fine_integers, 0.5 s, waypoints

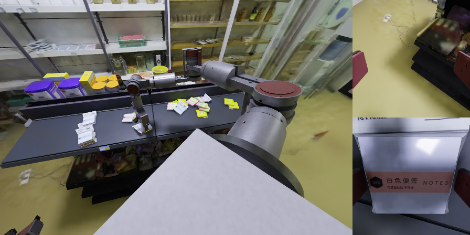R 547 -291 39, -1 1 -100, 97 -24 -1, 84. L 560 434 -93, 75 3 -66, 3 -100 -1, 84. Base. Head -49 49. Camera 38 -43 700, 44 -51 -74, -75 -67 2
54725,-29122,3872,-24617,-19279,30,8400,55994,43383,-9298,-28370,-418,-12931,8400,0,0,0,-8498,8484

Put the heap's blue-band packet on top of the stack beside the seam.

54709,-29441,8638,-24550,-19433,-22,8400,56009,43362,-9298,-28370,-407,-12937,8400,0,0,-7,-8485,8495
